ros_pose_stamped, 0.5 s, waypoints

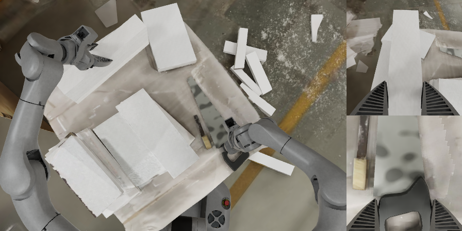R 422 -174 22, -1 -1 -100, 55 -84 0, 104. L 667 359 329, 33 -28 -90, -66 -75 -1, 68. Camera 291 66 1442, 16 2 -99, 10 -99 0
right_pose: {position: {x: 0.4221, y: -0.1743, z: 0.0221}, orientation: {x: 0.958, y: 0.286, z: -0.004, w: 0.004}}
right_gripper: {position: 0.1038}
left_pose: {position: {x: 0.6667, y: 0.3586, z: 0.3287}, orientation: {x: 0.912, y: -0.345, z: 0.211, w: 0.074}}
left_gripper: {position: 0.0684}

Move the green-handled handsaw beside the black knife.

right_pose: {position: {x: 0.4273, y: -0.1726, z: 0.0236}, orientation: {x: 0.958, y: 0.286, z: 0.000, w: 0.005}}
right_gripper: {position: 0.0626}
left_pose: {position: {x: 0.6651, y: 0.3572, z: 0.3325}, orientation: {x: 0.909, y: -0.350, z: 0.212, w: 0.076}}
left_gripper: {position: 0.0273}
